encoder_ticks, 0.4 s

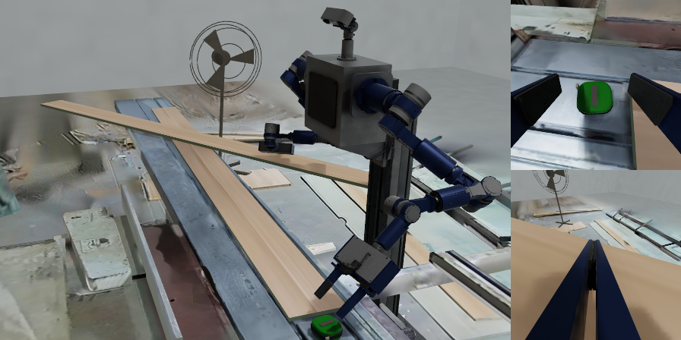R joints -131 98 126 -128 -48 90 91, -42 -659 40, -51 -76 -40, -83 55 0, 0. L joints -43 -54 61 -123 -36 36 -12, 375 651 93, 76 9 -64, 13 -99 0, 86. Camera 950 1673 865, -32 -88 -34, -94 35 0
554,3158,3483,595,1501,3074,3084,0,1563,1438,2739,648,1634,2459,1911,86

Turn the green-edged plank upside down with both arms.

590,3170,3444,598,1457,3091,3072,0,1563,1438,2739,648,1634,2459,1911,86
